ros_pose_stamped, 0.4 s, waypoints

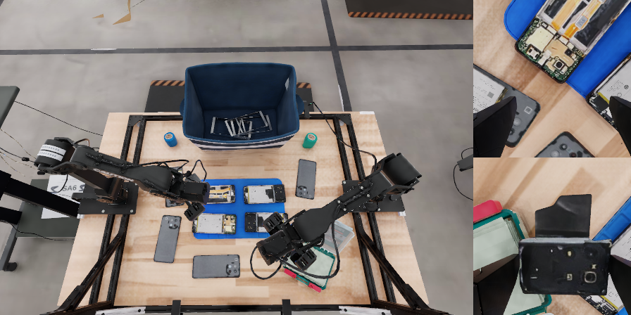R -179 -138 88, -9 9 -99, 78 63 -1, 66. L -24 184 81, 10 -14 -98, -76 -65 2, 69. Camera -254 8 928, 42 1 -91, 0 -100 -1
right_pose: {position: {x: -0.1794, y: -0.1384, z: 0.0877}, orientation: {x: -0.432, y: -0.900, z: -0.022, w: 0.059}}
right_gripper: {position: 0.0660}
left_pose: {position: {x: -0.0240, y: 0.1845, z: 0.0809}, orientation: {x: 0.904, y: -0.417, z: 0.076, w: 0.044}}
left_gripper: {position: 0.0688}

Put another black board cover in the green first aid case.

right_pose: {position: {x: -0.2157, y: -0.2202, z: 0.0857}, orientation: {x: -0.277, y: -0.959, z: -0.015, w: 0.064}}
right_gripper: {position: 0.0600}
left_pose: {position: {x: -0.0742, y: 0.1397, z: 0.0759}, orientation: {x: 0.766, y: -0.637, z: 0.066, w: 0.060}}
